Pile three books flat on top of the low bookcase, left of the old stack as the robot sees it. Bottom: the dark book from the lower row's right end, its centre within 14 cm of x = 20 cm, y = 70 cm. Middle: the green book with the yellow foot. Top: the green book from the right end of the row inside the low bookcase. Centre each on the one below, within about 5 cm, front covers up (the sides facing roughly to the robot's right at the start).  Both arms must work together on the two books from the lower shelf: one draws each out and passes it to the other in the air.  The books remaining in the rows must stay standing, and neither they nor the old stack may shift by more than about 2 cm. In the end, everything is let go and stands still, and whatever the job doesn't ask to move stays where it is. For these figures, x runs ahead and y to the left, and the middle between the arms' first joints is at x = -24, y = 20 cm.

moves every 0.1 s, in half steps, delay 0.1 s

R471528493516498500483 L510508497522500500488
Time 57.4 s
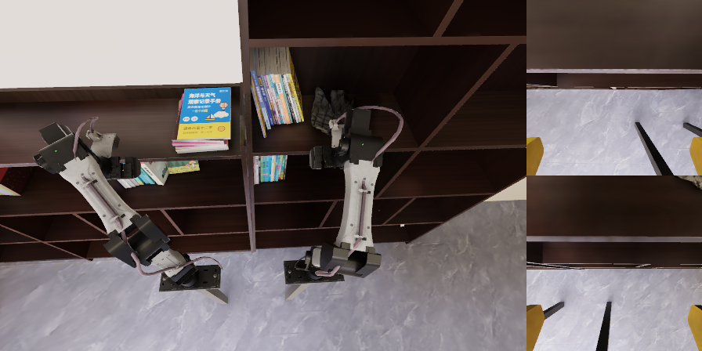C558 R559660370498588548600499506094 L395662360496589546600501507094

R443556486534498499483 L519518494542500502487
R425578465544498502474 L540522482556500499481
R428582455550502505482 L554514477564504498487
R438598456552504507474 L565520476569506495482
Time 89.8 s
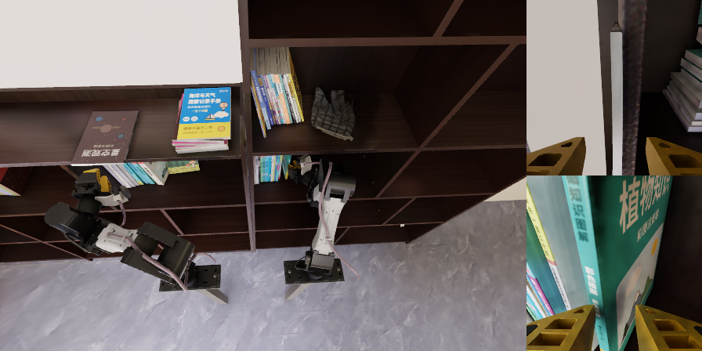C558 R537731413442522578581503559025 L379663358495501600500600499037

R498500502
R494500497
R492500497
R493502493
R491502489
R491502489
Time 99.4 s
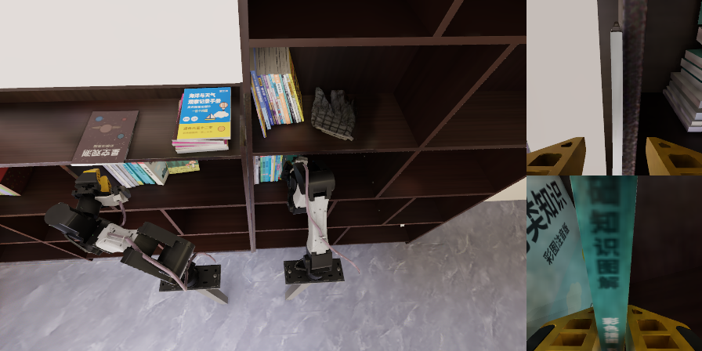C558 R536732417494523597596529499010 L379663358495501600500600499038

R500518502496500502492
R498516502
R498516500
R498516500
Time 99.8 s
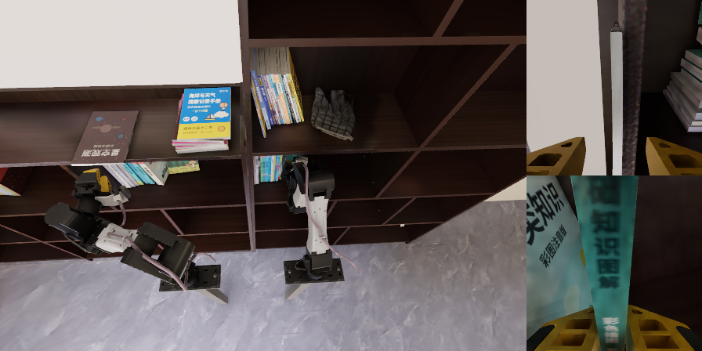C558 R537732417495522597595530498010 L379663358495501600500600499038

R496516498
R496516498
R498516498
R496516498
R496516498
R498516498
R498516498
R496516498
R496516498
R496516498
R511498491
R528480485
R529446449496498496492
R525414412497496492492
R524394392500496480492
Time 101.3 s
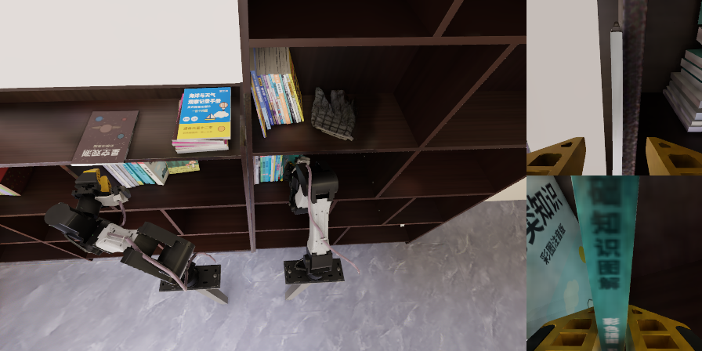C558 R538732415493525596595531498010 L379663358495501600500600499038

R528380394507494469492
R541382404512492455492
R553396411513490445492
R568424424508488436492 L549496497495504491500
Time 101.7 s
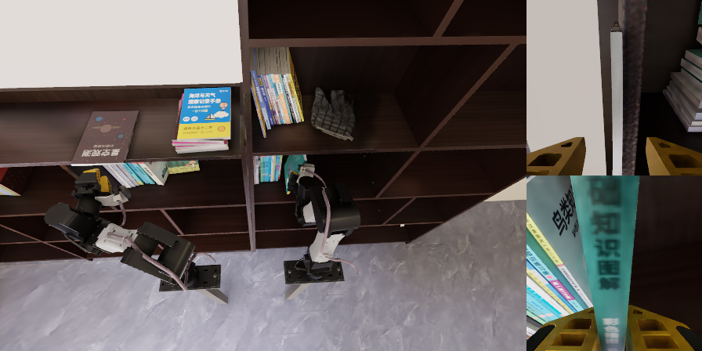C558 R542720393493537593598518500010 L379663358495501600500600499038

R575442433505486430492 L595492493490510483500
R576454443501480430492 L631482493487516487500
R573458447499476430492 L641478498489520493500
R560462445495468431492 L637488499487522493500
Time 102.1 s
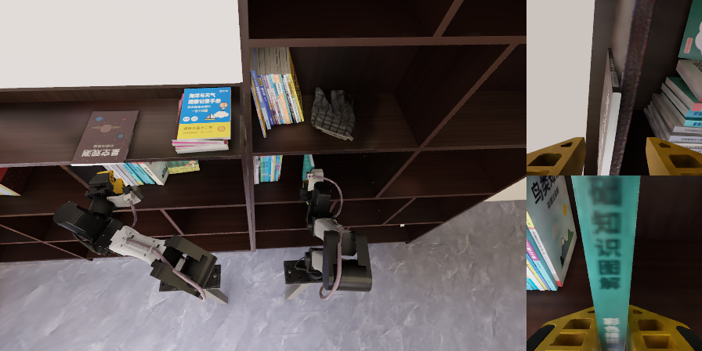C558 R555716381500546589599491505010 L395663356500509600516598492038

R545458446492460435492 L633492499485522492500
R521448446497450443492 L629488496482522494500
R507432452503442448492 L627476492482524498500
R475422451508434457492 L624468482482526500500
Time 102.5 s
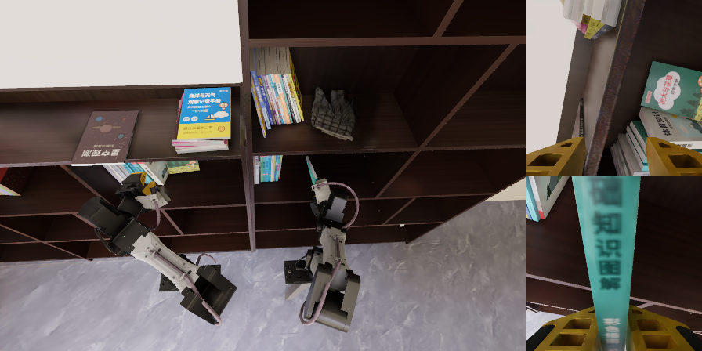C558 R562719366499563578593473523010 L420665355516520597528593476038

R453422449512430463492 L623470476480526500500
R426416455517424471492 L620470463476528502500
R413410460518422478492 L617474455470530499500
R403402467520420484492 L606470444466530501505
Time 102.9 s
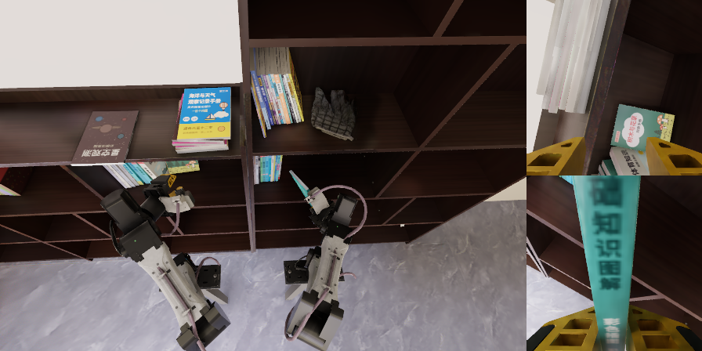C558 R556715355485570570581468549010 L441663350532531589527587459038

R394400470521420490492 L600468437462532500505
R390398473523422494492 L584466440457530504500
R390402471518426498492 L571470447453528504500
R390404469514430499492 L560476462449524507500
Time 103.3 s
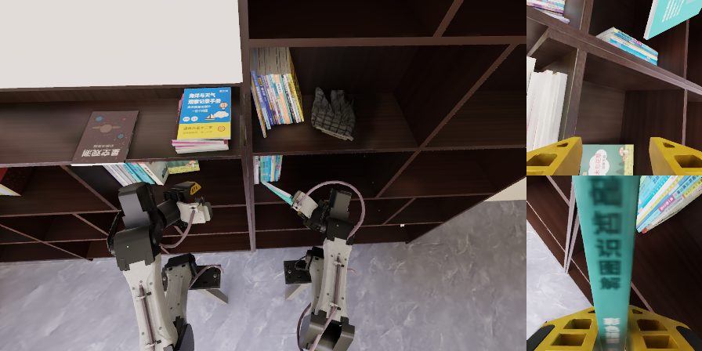C558 R540703348462571559555466576010 L461658337552549570515575436042

R391406467512434501492 L557476469447522509500
R389408465510438503492 L562480486446518515500
R389410461506442503492 L571484495446516517500
R430436475506466503492 L548492505463506512500
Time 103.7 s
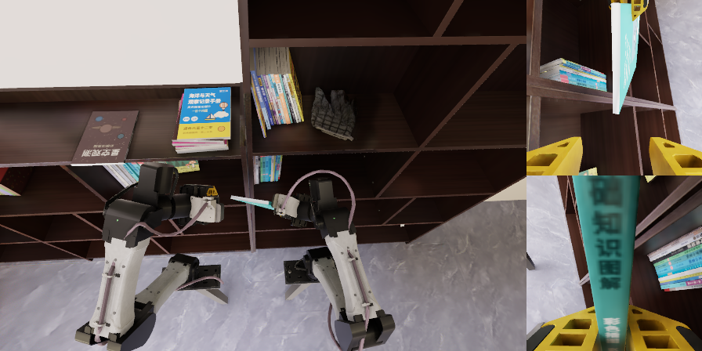C558 R519688340439571537515465592010 L475654329561571535493549413042

R471462491506488503492 L521496510481496506500
R500480502508502503492 L504494504494494501500
R504478504510502503492 L503484494
R500476500512498505492 L505486494
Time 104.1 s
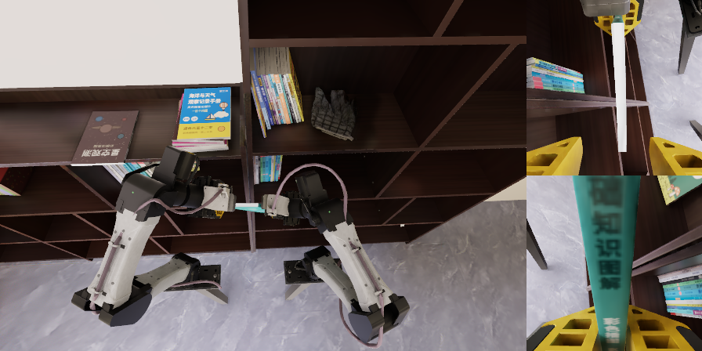C558 R513685338437572529506467594010 L479656331556579525492536407042

R500476500512498505492 L505488494
R498480500510498505492 L504492496
R498484500508498505492 L504496496
R498488500506498503492 L504498498
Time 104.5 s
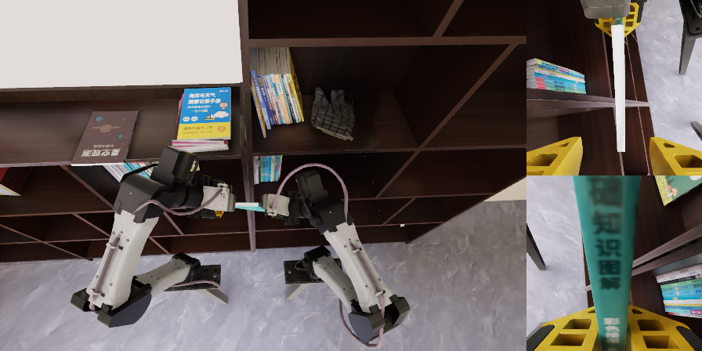C558 R513684338437571531507466594010 L479654331557578526492537407042

R498492502
R498496502
hold
hold
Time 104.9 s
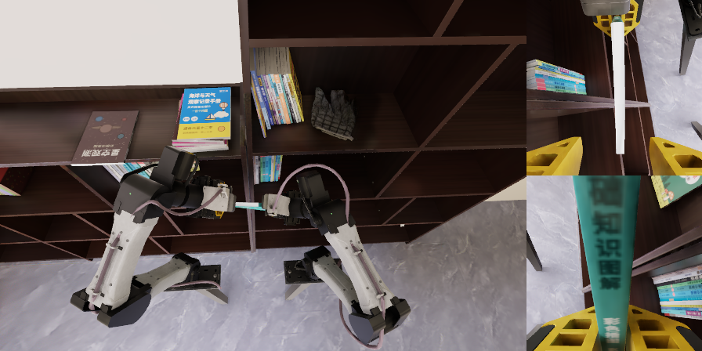C558 R513683338436570531506464593010 L479654330557578526492537407042

hold
hold
hold
hold
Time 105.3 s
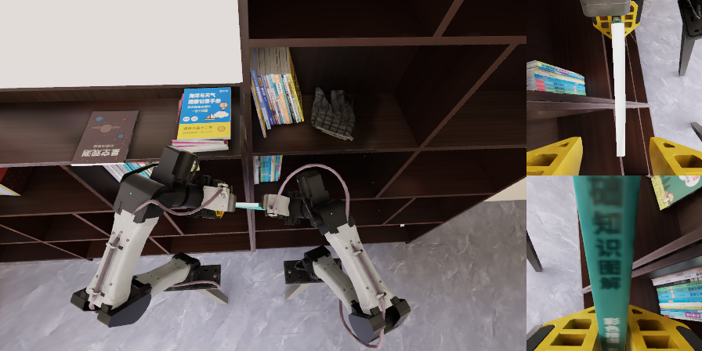C558 R512683338435570531506464593010 L479654330557578525492537407042

hold
L525530506498500498500
L551560515497498494500
L555586517492494499496
L542592518489490505500
L526572519491488505491
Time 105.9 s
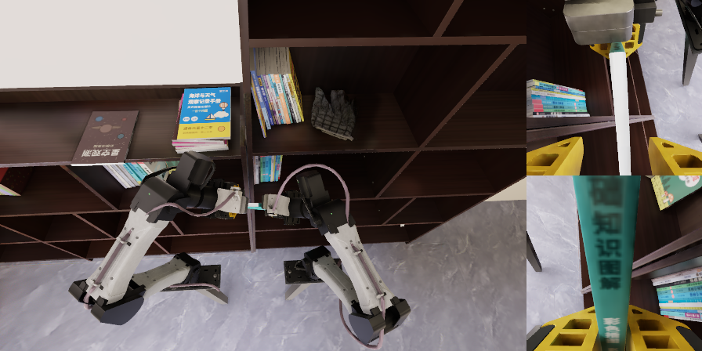C558 R512683338435570531506464593010 L489661332562575523489538408040

L515556515495488506493
L503536512497490506493
L495526508497492506495
L493518507499492506500
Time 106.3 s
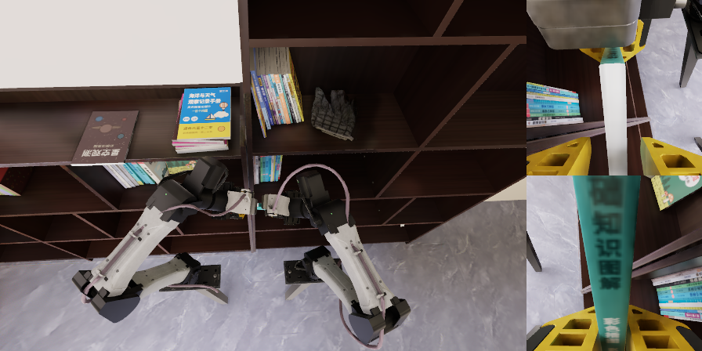C558 R512683338435570531506464593010 L493668334561576523491536407030

L493518507500494504500
L493518507500494504500
L493518507500494504500
L493512505502496504472
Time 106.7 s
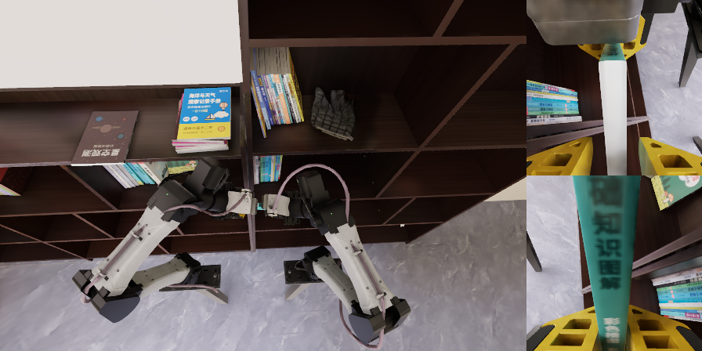C558 R512683338435570531506464593010 L493669334560576523492535407028

L496506504502496502472
L498502502502498500491
L496502500500498502491
L496502500500500502491
